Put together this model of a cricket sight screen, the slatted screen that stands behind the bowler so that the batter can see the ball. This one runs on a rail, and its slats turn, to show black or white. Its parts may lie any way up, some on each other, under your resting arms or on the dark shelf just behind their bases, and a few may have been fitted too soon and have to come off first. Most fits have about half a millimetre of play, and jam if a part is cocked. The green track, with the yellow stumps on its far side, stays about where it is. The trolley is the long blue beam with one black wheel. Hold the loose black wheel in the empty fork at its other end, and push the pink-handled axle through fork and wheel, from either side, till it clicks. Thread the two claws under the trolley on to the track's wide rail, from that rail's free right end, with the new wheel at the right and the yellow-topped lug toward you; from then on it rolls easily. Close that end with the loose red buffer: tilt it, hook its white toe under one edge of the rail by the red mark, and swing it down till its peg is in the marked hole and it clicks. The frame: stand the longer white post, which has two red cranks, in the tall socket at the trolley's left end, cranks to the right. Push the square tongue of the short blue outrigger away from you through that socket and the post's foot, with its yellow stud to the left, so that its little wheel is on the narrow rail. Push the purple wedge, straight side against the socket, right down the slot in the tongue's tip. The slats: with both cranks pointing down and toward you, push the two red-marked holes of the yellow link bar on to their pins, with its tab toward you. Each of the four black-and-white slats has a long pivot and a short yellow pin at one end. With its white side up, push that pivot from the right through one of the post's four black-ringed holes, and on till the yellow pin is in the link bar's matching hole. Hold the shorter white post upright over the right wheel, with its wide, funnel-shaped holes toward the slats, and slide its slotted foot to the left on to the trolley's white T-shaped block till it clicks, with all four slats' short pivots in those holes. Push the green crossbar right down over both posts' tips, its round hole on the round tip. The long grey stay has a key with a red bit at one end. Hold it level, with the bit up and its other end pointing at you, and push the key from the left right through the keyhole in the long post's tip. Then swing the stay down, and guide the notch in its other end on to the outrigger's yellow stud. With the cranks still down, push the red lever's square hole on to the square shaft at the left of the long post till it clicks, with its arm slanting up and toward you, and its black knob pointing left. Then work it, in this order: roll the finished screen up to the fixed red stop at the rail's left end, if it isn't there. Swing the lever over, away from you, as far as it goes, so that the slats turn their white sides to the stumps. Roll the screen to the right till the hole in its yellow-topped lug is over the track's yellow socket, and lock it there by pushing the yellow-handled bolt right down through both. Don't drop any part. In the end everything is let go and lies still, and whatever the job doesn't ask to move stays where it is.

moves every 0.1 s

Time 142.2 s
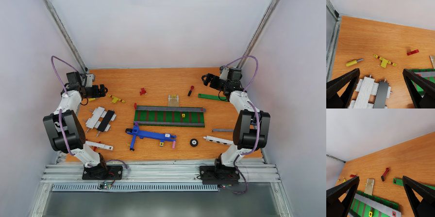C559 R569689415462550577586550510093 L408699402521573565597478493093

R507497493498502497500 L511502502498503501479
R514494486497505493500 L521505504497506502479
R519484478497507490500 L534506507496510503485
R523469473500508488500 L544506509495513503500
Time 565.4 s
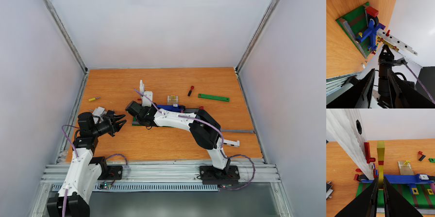C559 R482700382503551586600500497008 L453690352572531562490416553027

R498498500
R499498500
R499498500
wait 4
R499499499
R498499499
R497499499
R496499499
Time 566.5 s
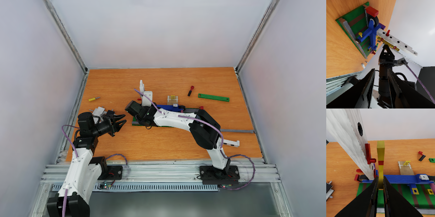C559 R481700383503550586600500497008 L453690352572531562490416553027

R496499498
R496501498
R497503498
R497504499
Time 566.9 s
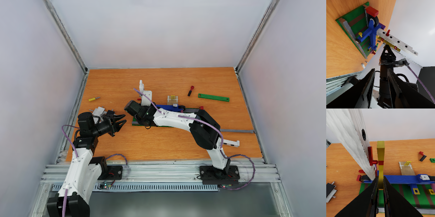C559 R480698382502550587600502497008 L453690352572531562490416553027

R497504499
R496503499
R497504499
R498503499
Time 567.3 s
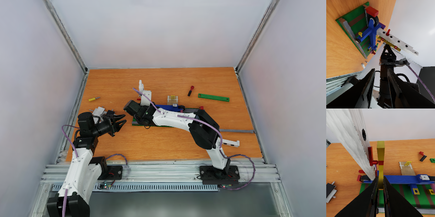C559 R480698383502550586600501497008 L453690352572531562490416553027

R498504499
R498503498
R498503498
R498503498
R498503499
R498503499
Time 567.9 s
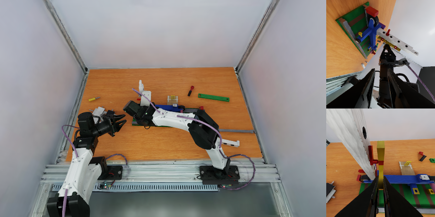C559 R480699382503550586600500497008 L453690352572531562490416553027

R499502499
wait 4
R499500500
hold
R499501500
R498502500
R498501500
R497501500
R496501500
R495501500
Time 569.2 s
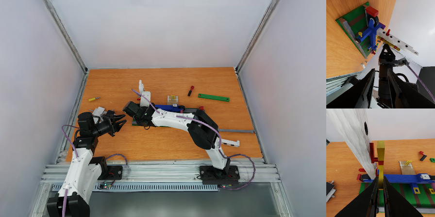C559 R479699382503550586600500497008 L453690352572531562490416553027

R495500501
R496500501
R497500501
hold
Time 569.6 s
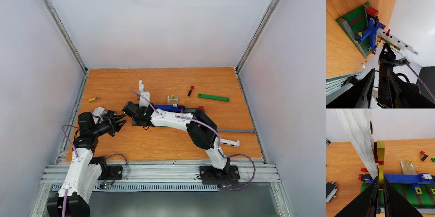C559 R478700382502550586600501497008 L453690352572531562490416553027

hold
hold
hold
hold
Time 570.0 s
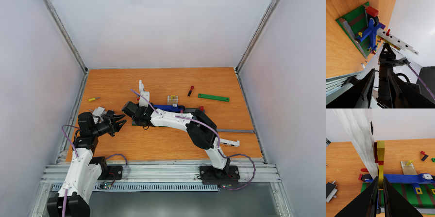C559 R478700382502550586600501497008 L453690352572531562490416553027

hold
hold
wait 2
R499500500
R498500500
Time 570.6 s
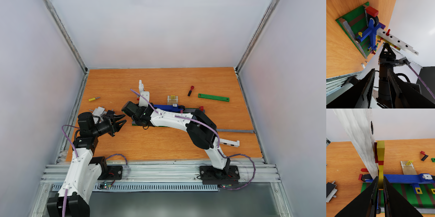C559 R478700382503550586600500497008 L453690352572531562490416553027

R498500500
R498500500
R498500500
R498500500
R498500500
R498500500
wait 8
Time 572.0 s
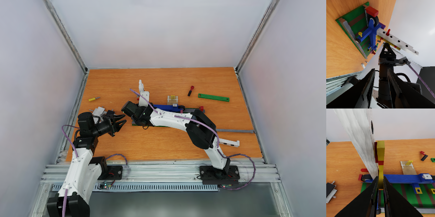C559 R477700382503550586600500496008 L453690352572531562490416553027

R499500500500500500517 L495503505501499506540
R500500500500500500517 L490507510502498512540
R500500500500500500515 L484508517503497519531
R505501500 L480507523503497523506
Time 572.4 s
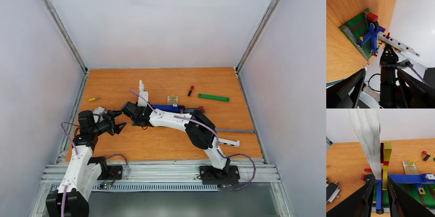C559 R476699382501550587600502497023 L451691354569536562498414552069

R509498492499502497500 L476507525502498527500
R511495483499503496500 L473509526502500529500
R511491474497502495500 L471512524500501530500
R511486468497501494500 L470515521499503531500
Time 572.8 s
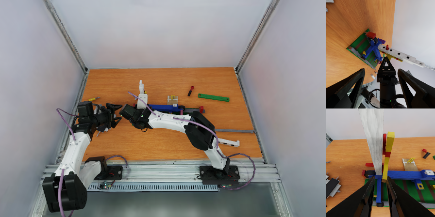C559 R475701377501552585600500498023 L445693363559551563519416551070

R523472477496501495500 L471516517498505530500
R536461487495501496500 L471516515497506530500
R538459496496502497500 L477512509498505523500
R544458502495503498500 L479511506498505520500
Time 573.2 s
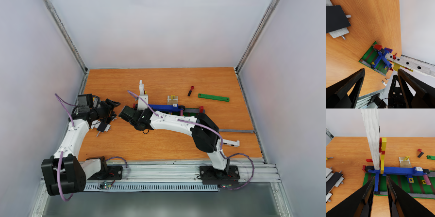C559 R477695372501555583600498500023 L440696369549564559539423551070

R550466507494503497500 L480511504497506518500
R554472510492502495500 L479511506496506519500
R546477508493501496500 L483508505496505515500
R548479504493500495500 L483509504496505515500
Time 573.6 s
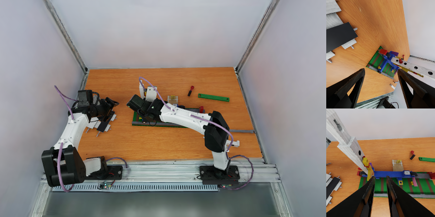C559 R488684377502559581600501497023 L435699371542573555554432549070

R549484501492498494500 L482510502495506515500
R555486501491498493500 L480511504494507517500
R547489500492498493500 L483508503495505513500
R549487500493498494500 L483508501495506513500
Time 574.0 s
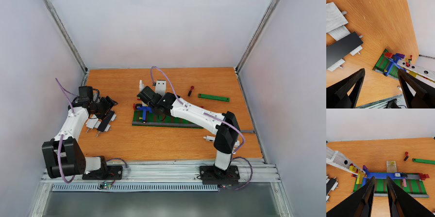C559 R498680379502562578600501497023 L432701374537578550564440548070

R549490496492497494500 L482509500494507514500
R555491495491497494500 L479510502493509515500
R547492495493498495500 L482509501494507513500
R548491493493497495500 L482510498493508512500
